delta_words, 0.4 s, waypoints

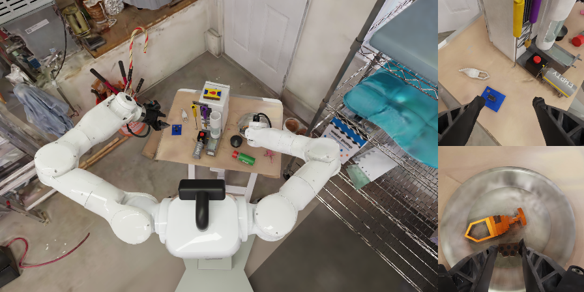R 187 1162 680, 7 84 54, 99 0 -14, 22. L -248 995 635, 50 82 28, 49 0 -87, 60. Camera 1199, 0 89 45, 100 0 0

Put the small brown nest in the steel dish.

R right 2 down 7 near 4 tipnear 1 open 12 L right 0 tipaway 0 close 1
